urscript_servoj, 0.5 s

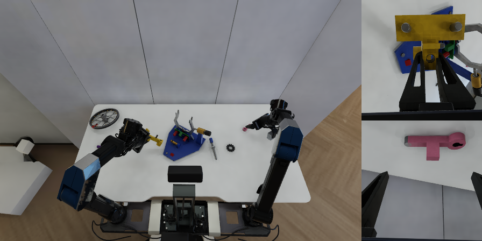R joints -15 129 -99 38 24 136, 464 -390 65, 45 29 -84, -55 84 0, 96. L joints -24 89 -61 23 -4 -79, 304 180 148, 54 -33 -77, 60 -49 63, 16. Camera -139 4 951, 57 2 -82, 2 -100 -1
servoj([-0.2697, 2.2440, -1.7243, 0.6667, 0.4208, 2.3705]) # right
rq_move(3) # right
servoj([-0.4173, 1.5496, -1.0683, 0.3986, -0.0682, -1.3733]) # left
rq_move(214) # left

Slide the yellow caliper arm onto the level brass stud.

rq_move(1) # right
servoj([-0.5197, 1.5141, -0.9222, 0.1500, 0.0599, -1.1079]) # left
rq_move(255) # left
